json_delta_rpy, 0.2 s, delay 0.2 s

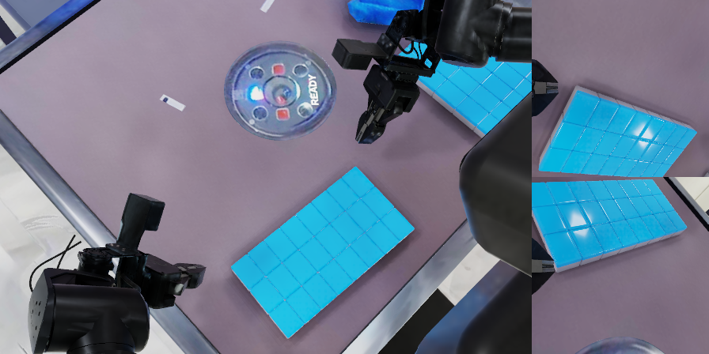R 316 -200 85, -18 59 -79, 84 -33 -43, 0. L 327 181 82, -22 -57 -79, -85 -29 44, 0. Camera 138 199 972, 25 -23 -94, -67 -74 0

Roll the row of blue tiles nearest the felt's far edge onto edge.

{"right": {"position": {"x": -9.6, "y": 0.7, "z": -3.8}, "rotation": {"roll": -0.4, "pitch": 4.0, "yaw": 4.9}}, "left": {"position": {"x": -8.9, "y": -0.4, "z": -3.7}, "rotation": {"roll": 0.8, "pitch": 4.1, "yaw": -4.8}}}
